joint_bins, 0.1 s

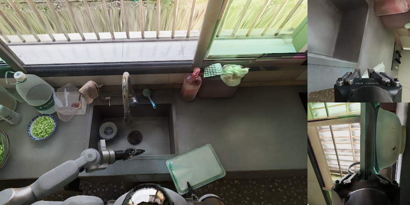R joints -127 68 21 91 93 0 -82, 129 -200 98, 89 31 34, 32 11 -94, 13. L joints 64 -9 7 -131 -145 21 -14, 295 47 151, 23 -81 -54, 18 -51 84, 20. Camera 44 -14 1270, 45 -1 -90, -2 -100 0

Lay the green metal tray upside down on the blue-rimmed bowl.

130 128 128 126 128 128 127 0 128 128 128 128 128 128 128 54
